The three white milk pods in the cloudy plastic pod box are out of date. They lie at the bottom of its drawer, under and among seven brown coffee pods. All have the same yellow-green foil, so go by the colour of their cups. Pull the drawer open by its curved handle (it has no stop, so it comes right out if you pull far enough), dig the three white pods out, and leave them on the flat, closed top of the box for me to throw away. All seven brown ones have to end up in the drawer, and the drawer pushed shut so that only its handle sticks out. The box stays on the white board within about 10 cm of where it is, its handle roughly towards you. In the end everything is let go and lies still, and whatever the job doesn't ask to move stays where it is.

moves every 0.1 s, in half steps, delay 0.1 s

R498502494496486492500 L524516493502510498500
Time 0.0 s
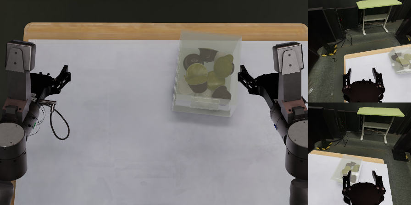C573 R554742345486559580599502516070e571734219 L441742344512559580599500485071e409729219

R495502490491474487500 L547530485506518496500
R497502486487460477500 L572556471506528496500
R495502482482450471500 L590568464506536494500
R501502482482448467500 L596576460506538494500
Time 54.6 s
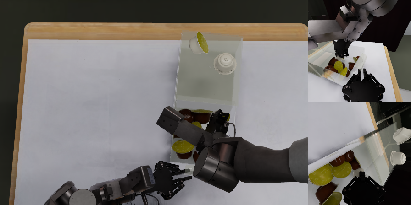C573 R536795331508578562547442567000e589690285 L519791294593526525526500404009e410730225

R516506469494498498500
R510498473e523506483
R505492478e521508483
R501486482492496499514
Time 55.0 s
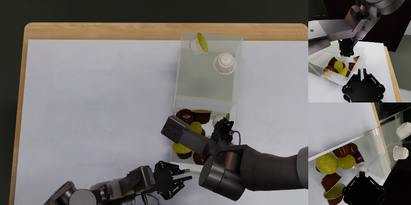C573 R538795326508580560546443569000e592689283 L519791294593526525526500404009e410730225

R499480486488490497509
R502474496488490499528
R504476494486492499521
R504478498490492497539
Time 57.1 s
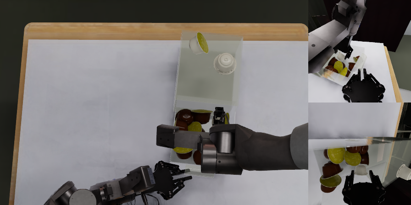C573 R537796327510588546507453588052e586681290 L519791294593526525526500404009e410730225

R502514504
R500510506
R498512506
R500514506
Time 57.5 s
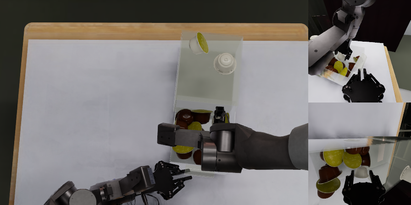C573 R538799328510588546508453588052e586683289 L519791294593526525526500404009e410730225

R500514506e503518492
R500514506e503520492
R502510502498502500460
R502506500498500500460
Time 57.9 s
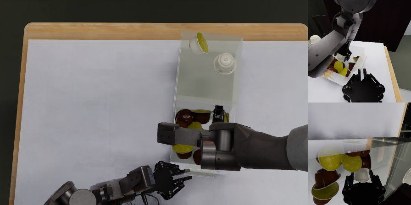C573 R538801329510588546508453588046e586686288 L519791294593526525526500404009e410730225

R498500502500500500461
R498500500500500500462
R498500500500500500462
hold
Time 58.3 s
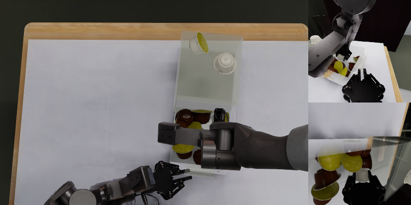C573 R538801329510588546508454588039e586686288 L519791294593526525526500404009e410730225

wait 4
R496484494
R491466489
R487448487
R489440489
R489422491
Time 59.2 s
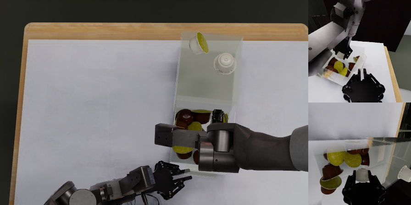C573 R536795327511589545508454588039e588683288 L519791294593526525526500404009e410730225

R490408495
R488398499
R490394501
R494434502e508452503
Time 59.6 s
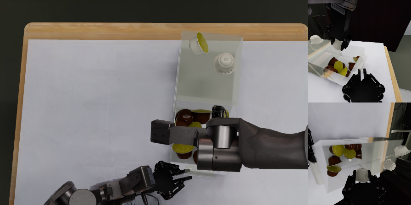C573 R534777324511589545508455589039e593676288 L519791294593526525526500404009e410730225

R496474506e498470506
R502496504
hold
hold
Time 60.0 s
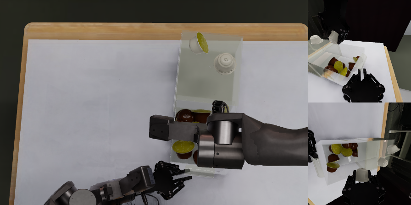C573 R534771325510588546508454588039e593669288 L519791294593526525526500404009e410730225

hold
R492496525494498500490
R483494551488496501490
R474482594484496501490
R469480610480494499490e416428535
R469480620482494499490
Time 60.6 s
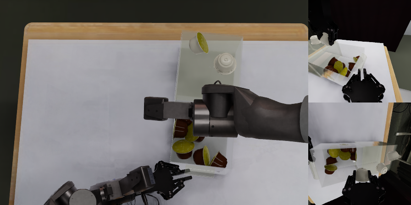C573 R529771334507594533506467594039e585662292 L519791294593526525526500404009e410730225

R473492612482494499490
R488512571492498499490
R498524532e488540505
R502530500e508544501
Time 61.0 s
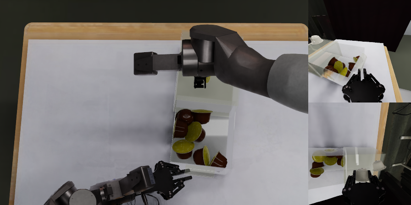C573 R524771352507597525503475597039e570657297 L519791294593526525526500404009e410730225

R500522494
R502508500
hold
hold
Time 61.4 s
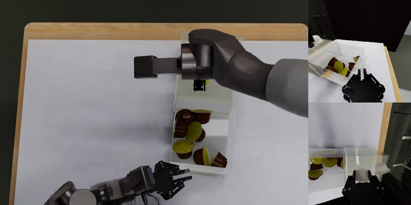C573 R524774352507597524503476597039e571662297 L519791294593526525526500404009e410730225

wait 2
R502500500500500500518
R502500500500500500518
R500500500500500500515
hold
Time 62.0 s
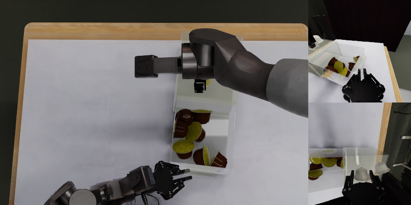C573 R524774352507597524503476597054e572662297 L519791294593526525526500404009e410730225

hold
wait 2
R498480494
R497460490
R497432486
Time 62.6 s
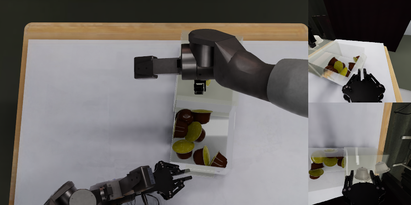C573 R524772351507597524503476597055e573660297 L519791294593526525526500404009e410730225

R501418482
R537436478491490511515e566456474
R572460473479478519515e598468458
R583480483481486515510
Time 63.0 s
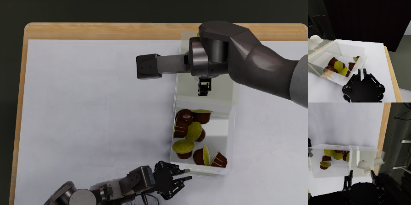C573 R527760346500598518497482598064e580652293 L519791294593526525526500404009e410730225

R560488490489492509500
R526494496494496504500
R512498501e514508493
Re508510498
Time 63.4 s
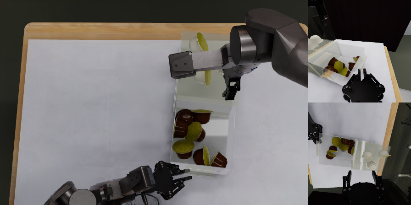C573 R537758344494599510492489599070e591650288 L519791294593526525526500404009e410730225

hold
hold
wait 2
L503500514
L504500528
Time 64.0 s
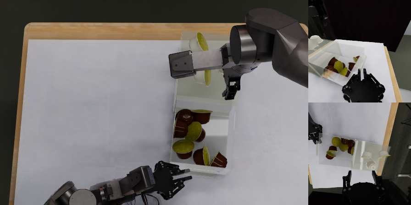C573 R537758344493599510492489599070e591651288 L519791294593526525526500403009e411730226

L505500554
L507498574
L508496590
L508496596
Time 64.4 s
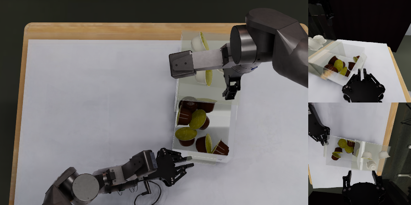C573 R537758344493599510492489599070e591651288 L521791303593526525526499403009e415732232

L510496598
L508498596
L507498586
L505498574
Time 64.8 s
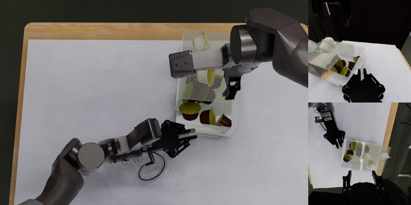C573 R537758344493599510492489599070e591651288 L523791320593526524525499403009e422732243

L501498548500496500514
L500496528500492500511
L501498514500486500522
L505500510500482500515
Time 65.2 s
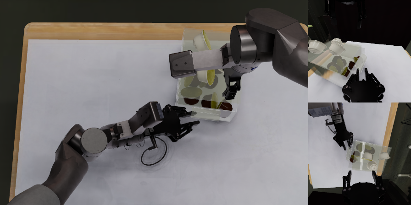C573 R537758344493599510492489599070e591651288 L524790329592526528529500404020e426732248

L506502508500478500524
L507504510498476500516
L509504509498478500524
L509504509500480500516
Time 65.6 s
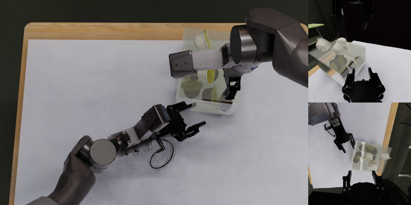C573 R537758344493599510492489599070e591651288 L525790331587526542543500410047e428734243

L511506509500482500520
L511508509498484500513
L504506506498490500508
L500506502
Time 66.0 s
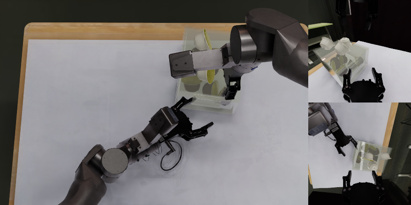C573 R537758344493599510492489599070e591651288 L528790333582526552553500415069e431735240

L496506500
L498506500
L496504500
L496504500
L498504500
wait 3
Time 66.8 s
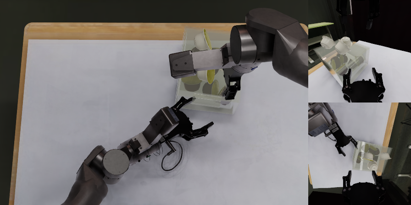C573 R537758344493599510492489599070e591651288 L528791333581526552554500416070e431735240

hold
L498508498
L496514496
L494514492
L493512488
L491508477
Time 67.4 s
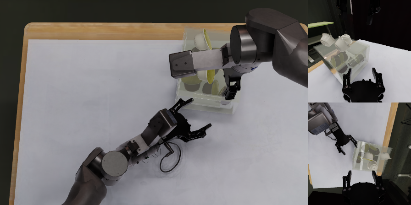C573 R537758344493599510492489599070e591651288 L527793332581526553555500416070e431735239

L488506467
L483494451
L478484441
L464472436
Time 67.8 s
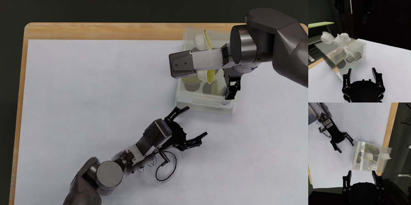C573 R537758344493599510492489599070e591651288 L523793326581526553555500416070e427735234

L452460439
L457464457
L468472474
L485484487e474490494
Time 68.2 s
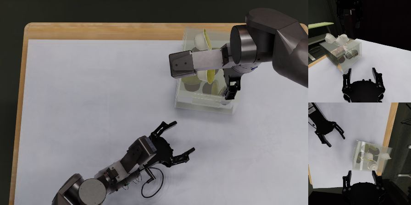C573 R537758344493599510492489599070e591651288 L515787316581526552554500416070e416733224

L494494496e486494503
L502500496
L504496500
L504496498
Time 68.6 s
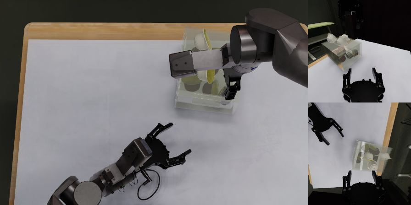C573 R537758344493599510492489599070e591651288 L513786315581526553555500416070e413731223

L504498498
hold
hold
hold
hold
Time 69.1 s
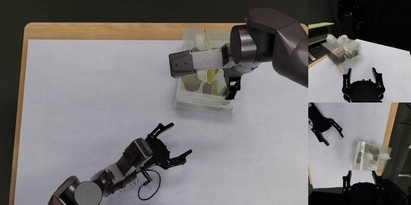C573 R537758344493599510492489599070e591651288 L514786315581526553555500416070e413731224

hold
hold
hold
hold
